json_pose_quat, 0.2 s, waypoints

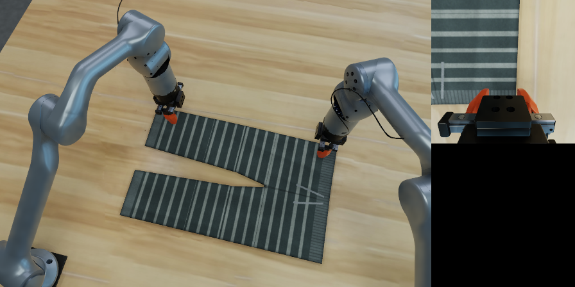R 439 -203 44, 0 0 -100, 100 -6 0, 44. L 457 188 42, -1 -14 -99, 100 -5 0, 45. Camera 28 -7 918, 38 8 -92, 20 -98 0
{"right": {"position": [0.439, -0.203, 0.044], "rotation": [0.000, 0.728, 0.686, 0.002], "gripper": 0.044}, "left": {"position": [0.457, 0.188, 0.042], "rotation": [0.047, 0.723, 0.687, -0.053], "gripper": 0.045}}

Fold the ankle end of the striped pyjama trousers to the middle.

{"right": {"position": [0.438, -0.204, 0.043], "rotation": [0.001, 0.728, 0.686, -0.001], "gripper": 0.045}, "left": {"position": [0.457, 0.190, 0.042], "gripper": 0.046}}
